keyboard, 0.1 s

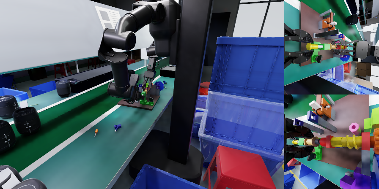R 31 422 1103, -24 88 -41, 94 9 -34, 21. L -13 432 977, 29 50 82, 94 0 -33, 24. Camera 533, 0 38 92, 100 0 0

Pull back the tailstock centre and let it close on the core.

R> d1 w2 x21 L> x24
